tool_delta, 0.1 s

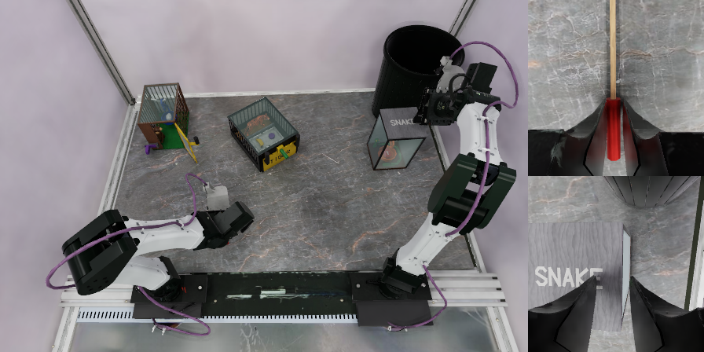R 435 750 622, -14 70 70, 99 14 5, 32. L -164 931 364, -10 76 64, 99 0 16, 13. Camera 949, -4 86 50, 100 4 0

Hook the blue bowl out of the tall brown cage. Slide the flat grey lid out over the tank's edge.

R502481505503499497501 L496499501500499501487
